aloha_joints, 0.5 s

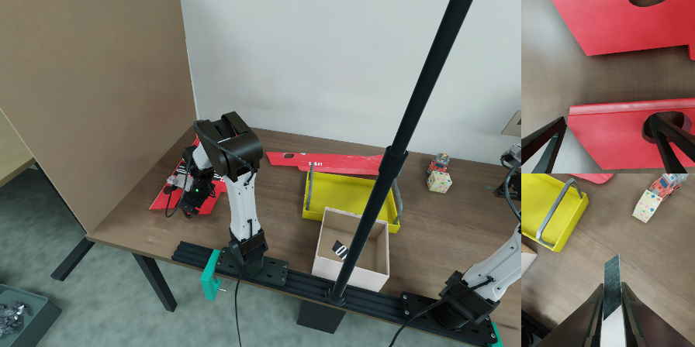R joints -38 87 81 -72 -28 -67, 287 -369 225, 42 27 -87, 53 -85 -1, 16. L joints 50 96 43 -21 -12 -35, 171 512 25, 2 36 -93, 100 -4 1, 93. Camera -355 126 725, 72 20 -67, 27 -96 0
[0.868, 1.668, 0.755, -0.360, -0.209, -0.619, 0.99, -0.660, 1.517, 1.406, -1.261, -0.489, -1.167, 0.17]

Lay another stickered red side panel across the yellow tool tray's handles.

[0.868, 1.697, 0.754, -0.353, -0.202, -0.612, 1.00, -0.660, 1.517, 1.406, -1.261, -0.489, -1.167, 0.01]
